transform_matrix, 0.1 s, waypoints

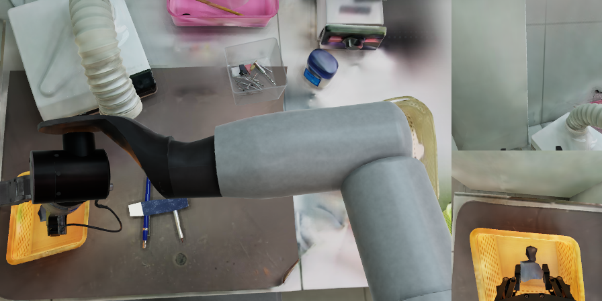R 287 205 56, 1 33 -94, 100 8 4, 31. L 464 340 239, 93 -24 -29, -25 -97 0, 71. Camera 156 -12 856, 26 -7 -96, -5 -100 6
right matrix: -0.089 0.996 0.011 0.287 0.940 0.080 0.333 0.205 0.331 0.040 -0.943 0.056; gripper: 0.031
left matrix: 0.281 -0.250 0.926 0.464 -0.072 -0.968 -0.240 0.340 0.957 0.001 -0.291 0.239; gripper: 0.071

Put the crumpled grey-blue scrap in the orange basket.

right matrix: -0.071 0.997 0.006 0.285 0.940 0.065 0.336 0.205 0.335 0.030 -0.942 0.040; gripper: 0.000
